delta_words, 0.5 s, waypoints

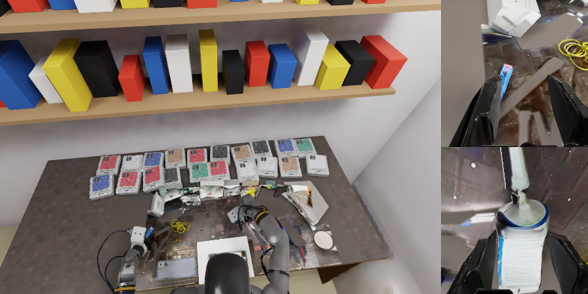R 125 1043 448, 11 99 7, -43 -1 90, 44. L -313 1009 353, 10 58 81, 99 -1 -12, 38. Camera 1079, 0 77 64, 100 0 0

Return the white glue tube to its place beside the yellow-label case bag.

R right 19 down 10 away 9 tipaway 0 close 18 L right 0 open 1
